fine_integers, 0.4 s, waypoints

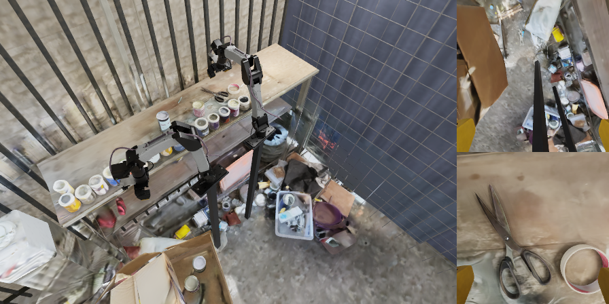R 454 -316 740, 37 -10 -93, -20 -98 2, 94. L 156 493 680, 3 6 -100, 85 -52 -1, 93. Camera -551 646 1816, 40 -42 -81, -72 -69 0
45422,-31594,73990,30079,-3024,5870,9364,15644,49333,67953,-27056,-15143,-910,9311

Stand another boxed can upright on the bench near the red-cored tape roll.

47765,-17657,75370,30948,2116,6449,9352,1555,57665,65279,-22387,-19433,-2794,9362
